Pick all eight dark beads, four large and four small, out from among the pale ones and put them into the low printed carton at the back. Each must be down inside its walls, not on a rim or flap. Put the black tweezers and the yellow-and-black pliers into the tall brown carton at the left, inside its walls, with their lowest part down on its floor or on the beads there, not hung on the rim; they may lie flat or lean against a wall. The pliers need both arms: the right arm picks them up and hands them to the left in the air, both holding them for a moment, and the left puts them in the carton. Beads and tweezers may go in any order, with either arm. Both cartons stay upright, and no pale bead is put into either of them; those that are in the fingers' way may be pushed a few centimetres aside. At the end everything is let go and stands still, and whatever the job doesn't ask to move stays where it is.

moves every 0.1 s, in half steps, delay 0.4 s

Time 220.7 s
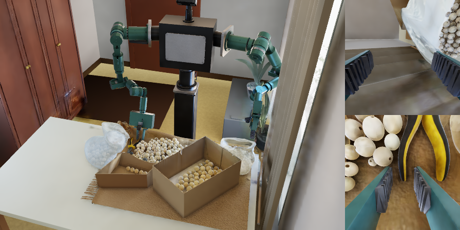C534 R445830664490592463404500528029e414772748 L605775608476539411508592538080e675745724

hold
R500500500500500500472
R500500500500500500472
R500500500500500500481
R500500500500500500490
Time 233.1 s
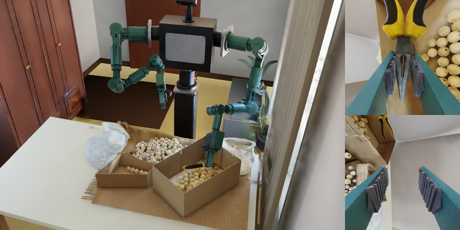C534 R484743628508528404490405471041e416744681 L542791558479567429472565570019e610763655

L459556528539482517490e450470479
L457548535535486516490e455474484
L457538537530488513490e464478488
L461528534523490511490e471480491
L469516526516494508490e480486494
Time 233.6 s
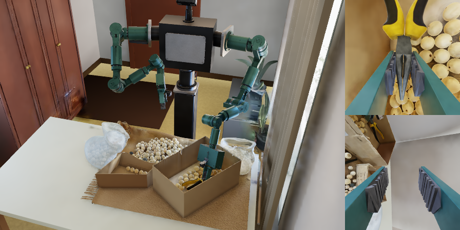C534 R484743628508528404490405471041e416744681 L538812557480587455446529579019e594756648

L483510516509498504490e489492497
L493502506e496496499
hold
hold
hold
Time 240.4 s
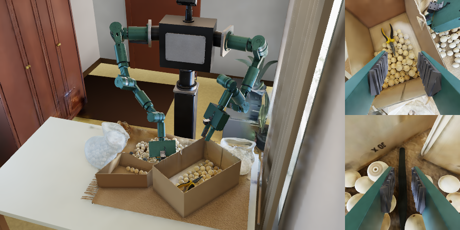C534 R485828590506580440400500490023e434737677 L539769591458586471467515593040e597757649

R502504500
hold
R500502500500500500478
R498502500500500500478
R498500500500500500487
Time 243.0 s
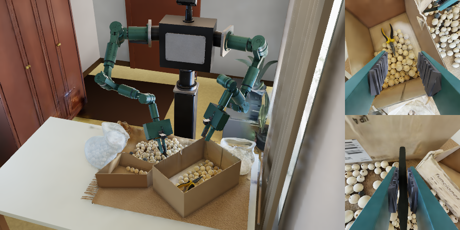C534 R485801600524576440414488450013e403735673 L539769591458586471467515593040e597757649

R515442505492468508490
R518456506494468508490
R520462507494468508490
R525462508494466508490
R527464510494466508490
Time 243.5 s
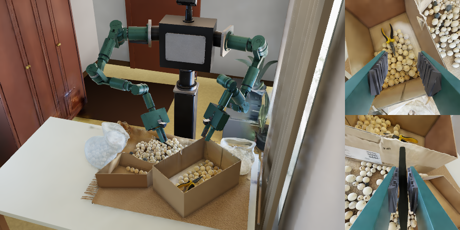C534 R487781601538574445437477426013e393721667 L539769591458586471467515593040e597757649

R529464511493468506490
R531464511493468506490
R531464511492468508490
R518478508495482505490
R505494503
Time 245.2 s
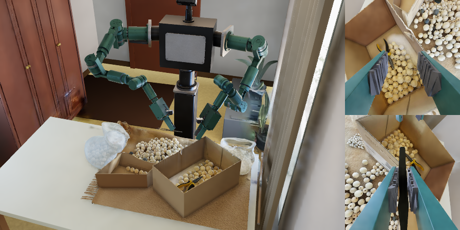C534 R498765605553574459483462409013e393708662 L526769595449582475491524597040e593758652

L483498508496506501500e495500505
L496500501
hold
hold
hold
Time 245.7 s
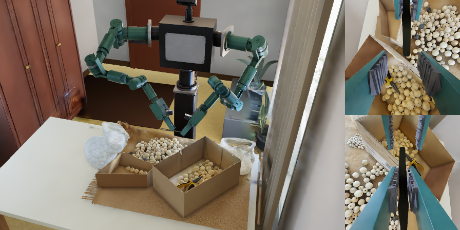C534 R498765605553574459483462409013e393708662 L510768601439577481517536592040e588758656

L500500500500500500460
L500500500500500500460
L500500500500500500469
L500500500500500500480
L500500500500500500492
L500500500500500500493
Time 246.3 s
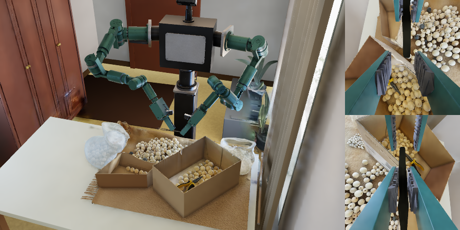C534 R498765605553574459483462409013e393708662 L510768601439577481517537591031e588758656

L500500500500500500493
L500500500500500500493
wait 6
R500500500500500500529
R500500500500500500529
R500500500502500500522
R500500500502500500511
hold
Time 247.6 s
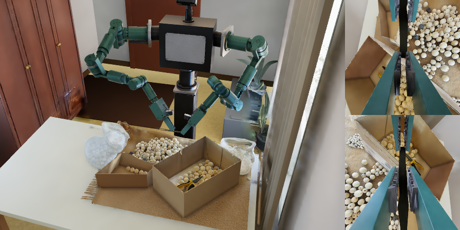C534 R498765605553574459482462409016e393708662 L510768601439577481518537591007e588758656

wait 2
R465474517
R430448533
R414440535
R414442537
R449466518
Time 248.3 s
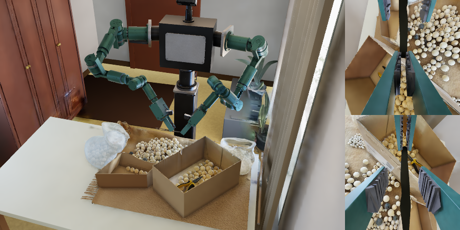C534 R497765606554574460483463409041e391707662 L510768601439577481517537591007e588758656

R484490502
hold
hold
L503504489502496501493e499500502
L510514463507482504493e494502508
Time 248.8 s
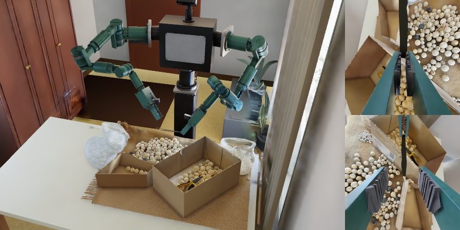C534 R480753613553575460483463409041e374699667 L510768601439577481517537591007e588758656

L521532433512466505493e487502513
L535556415517456504493e480502519
L549582412524448505493e475500523
L558608424527446502493e472502527
L559626447528450497493e470500528
L554636477528456495493e470498530
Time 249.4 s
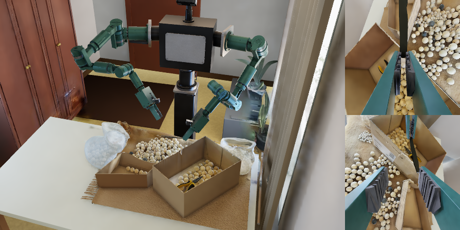C534 R480753613553575460483463409041e374699667 L513774591441577475499530595007e586758658

L544632502527462493493e472498529
L532618521523472494493e475498525
L521590526517482496493e482498521
L509554519512490497493e488498511
L502520508e495498503
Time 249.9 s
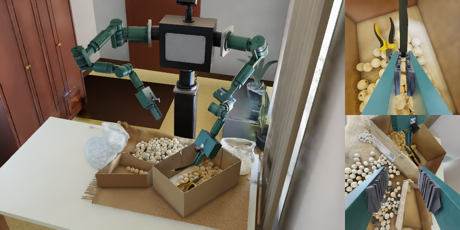C534 R480753613553575460483463409041e374699667 L528805577455584471456508589007e579758665

hold
hold
hold
hold
L500500500500500500533
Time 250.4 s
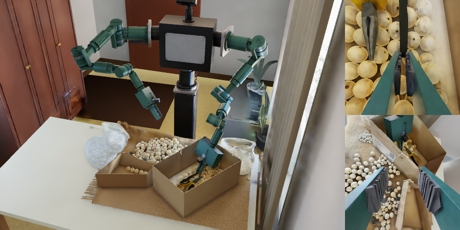C534 R480753613553575460483463409041e374699667 L532822581461589476445499584007e576758668

L500500500500500500533
L500500500500500500526
L500500500500500500515
hold
hold
hold
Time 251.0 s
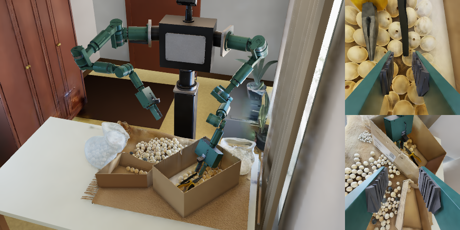C534 R480753613553575460483463409041e374699667 L532822581461589476445499584025e576758668

hold
L513456509
L525410517
L525396519
L525398517e518504488
L525400517e527506477
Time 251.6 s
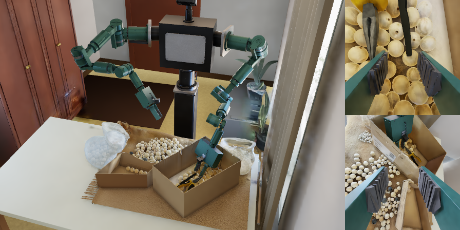C534 R480753613553575460483463409041e374699667 L533820581461589476445499584040e576758668

L531402517
L537404524
L543406527e519496467
L551414531e530500462
L557418533
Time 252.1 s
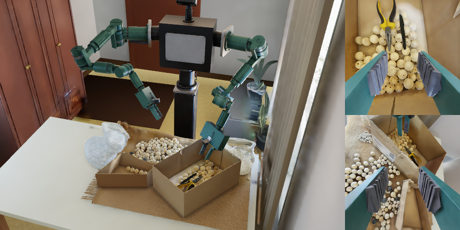C534 R480753613553575460483463409041e374699667 L539795585460588475445499584040e576758667

L533454519
L507488504
hold
hold
R496506493499502502500e502504500
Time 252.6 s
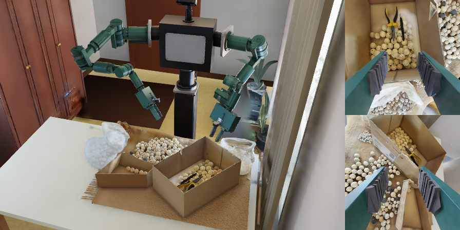C534 R480753613553575460483463409041e374699667 L551771593460588475445499584040e579755659

R488526476500506508500e514512497
R473554455502510516500e529524491
R460580444506514525500e545536489
R447602443510516533500e559544488
R436620458515518537500e568550490
R425634479522518542500e573554495
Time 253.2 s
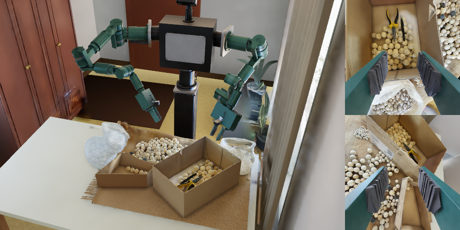C534 R478757610549577458482462409041e377701666 L552769593460588475445499584040e579755658

R418640509529516544500e578556500
R415638541535516543500e578556506
R418628571539514542500e577552510
R428612593540510540500e573546513
R438590603539508536500e567540515
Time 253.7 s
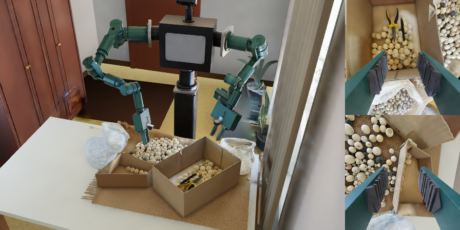C534 R460787599513593466479468407041e393713664 L552770593460588475445499584040e579755658

R452566598536506528500e555532516
R466542580528504522500e542524512
R481524550515502513500e525514508
R494510518505500505500e507506502
hold
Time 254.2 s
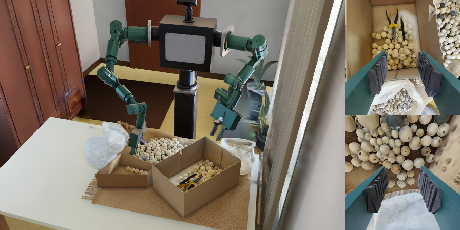C534 R441814617478597497477492403041e410724666 L552770593460588475445499584040e579755658

hold
hold
hold
R495502505
R490504511
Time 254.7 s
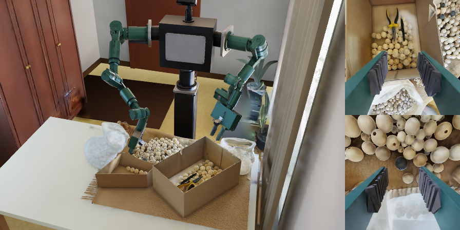C534 R436821628468594510476502403041e416728668 L552770593460588475445499584040e579755658

R488506511500500500493
R488508511500500500493
R495512503
R500516500
R502518500
R502520500
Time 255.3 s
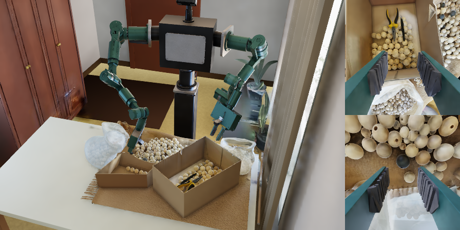C534 R435821629468594510476502403038e413729669 L552770593460588475445499584040e579755658

R500518500
R500516500
R500512500
R500510500
R500510500
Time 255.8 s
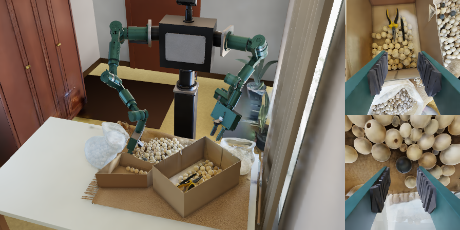C534 R434826630467594510476502403035e415730670 L552770593460588475445499584040e579755658

R502512500
R502508500
hold
hold
hold
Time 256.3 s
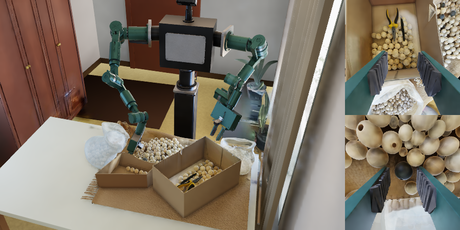C534 R434829630467594510476502403035e416731670 L552770593460588475445499584040e579755658

hold
R500500500500500500466
R500500500500500500466
R500500500500500500475
R500500502500500500478
R498500500500500500478
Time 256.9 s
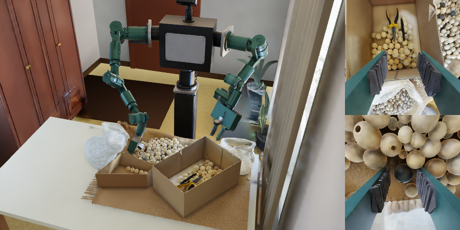C534 R434830630468594510476502403030e417731670 L552770593460588475445499584040e579755658

R500500500500500500478
R500480500
R500460500
R498474500
R498494500
